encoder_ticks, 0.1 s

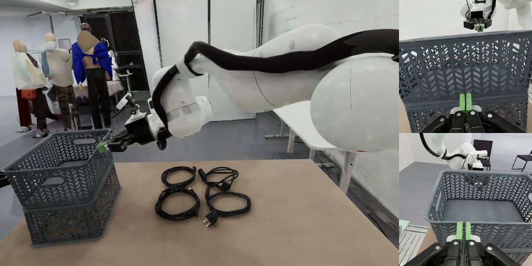R joints 28 19 19 -98 84 135 -108, 461 232 282, -10 95 -31, 99 12 2, 0. L joints 36 28 9 -105 -66 62 141, 496 535 171, 13 -99 0, -99 -13 0, 0. Camera -151 -78 554, 93 2 -36, 1 -100 -3
2363,2261,2262,936,3003,3586,820,0,2460,2372,2155,854,1294,2752,3657,0

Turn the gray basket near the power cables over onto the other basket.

2325,2298,2270,929,3098,3528,714,0,2457,2365,2154,844,1293,2759,3661,0
